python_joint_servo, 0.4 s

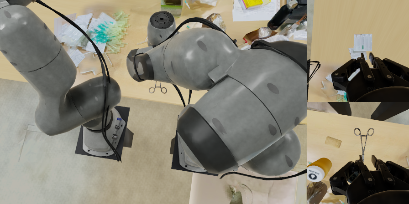R joints -2 -14 48 -166 24 154 17, 265 7 110, 0 0 -100, -12 99 0, 33. L joints 36 27 16 -112 -11 138 131, 382 694 122, 0 0 -100, 95 33 0, 22. Camera -100 -24 989, 22 3 -97, 15 -99 0
right.servo_j([-0.033, -0.241, 0.831, -2.894, 0.422, 2.687, 0.290])
right.gripper.move(0.033)
left.servo_j([0.630, 0.470, 0.286, -1.956, -0.185, 2.401, 2.282])
left.gripper.move(0.022)

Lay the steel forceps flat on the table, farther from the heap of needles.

finish()
